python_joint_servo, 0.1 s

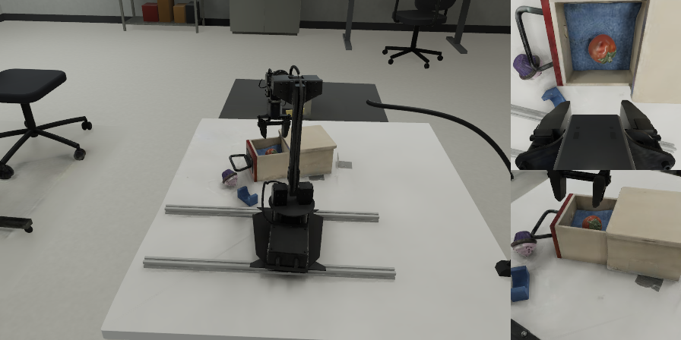R joints 13 3 14 1 83 -7, 266 63 157, -18 -1 -98, 33 -94 -5, 52. Camera -868 -6 725, 85 9 -52, 11 -99 0
arm.servo_j([0.233, 0.048, 0.242, 0.015, 1.450, -0.115])
arm.gripper.move(0.052)

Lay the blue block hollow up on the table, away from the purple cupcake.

arm.servo_j([0.257, 0.020, 0.300, 0.013, 1.406, -0.118])
